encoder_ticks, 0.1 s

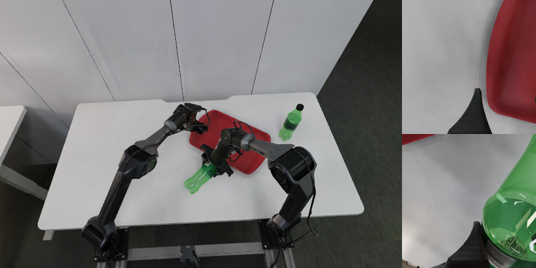R joints 31 100 -59 22 51 66, 243 -84 124, -10 34 -94, -75 -64 -15, 60. L joints -36 146 -130 6 60 -18, 476 -19 82, 31 -11 -95, -36 -93 -1, 66. Camera -145 -34 987, 55 -2 -84, -7 -100 -2
2396,3181,1373,2298,2627,2795,60,1633,3710,572,2120,2726,1849,66

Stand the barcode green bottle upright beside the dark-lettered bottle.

2367,3097,1453,2278,2549,2744,20,1633,3710,572,2120,2726,1849,65
